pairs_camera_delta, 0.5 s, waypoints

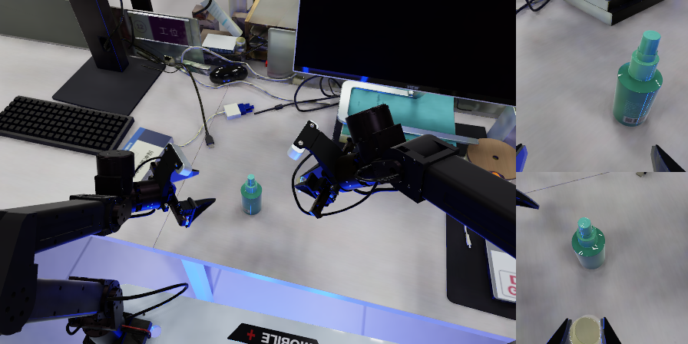R 85 19 685, -62 17 77, 48 -70 53, 20. L -119 32 775, 81 -12 58, 50 67 -56, 80. Camera 725, 0 -60 -80

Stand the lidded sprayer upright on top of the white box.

R: position x=+0 y=+0 z=+0 rotation rx=+0.0 ry=+0.0 rz=+0.0 grip=-20 | L: position x=+28 y=+13 z=-3 rotation rx=+2.4 ry=+5.4 rz=+2.5 grip=+7
